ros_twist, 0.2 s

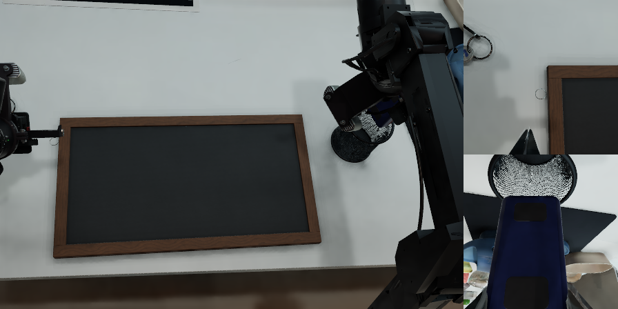R 395 -376 215, 22 -51 -83, 92 38 1, 52. L 358 212 127, 53 -10 -84, 0 -99 12, 0. Camera 9 -1 869, 38 -14 -91, -5 -99 14

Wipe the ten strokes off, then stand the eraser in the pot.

right_twist: {linear: {x: 0.006, y: 0.001, z: -0.146}, angular: {x: 0.00, y: 0.02, z: 0.00}}
right_gripper: {position: 0.012}
left_twist: {linear: {x: 0.000, y: 0.000, z: 0.000}, angular: {x: 0.00, y: 0.00, z: 0.00}}
left_gripper: {position: 0.000}
